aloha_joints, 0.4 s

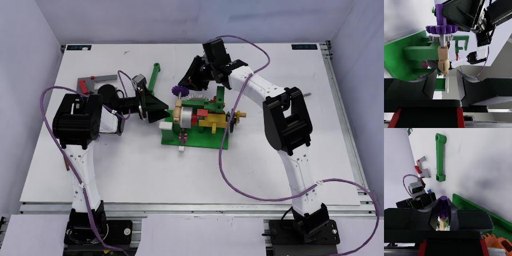R joints 28 133 109 -19 -21 52, 491 56 112, 43 64 -63, -7 -68 -73, 18. L joints -3 130 56 74 78 -89, 381 112 114, 16 -99 0, -1 0 100, 49. Camera -155 3 955, 48 2 -88, 0 -100 -2
[-0.057, 2.263, 0.972, 1.297, 1.356, -1.549, 0.58, 0.494, 2.320, 1.911, -0.326, -0.363, 0.912, 0.21]

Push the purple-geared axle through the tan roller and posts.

[-0.055, 2.246, 0.961, 1.274, 1.364, -1.541, 0.59, 0.508, 2.332, 1.943, -0.386, -0.352, 0.883, 0.00]
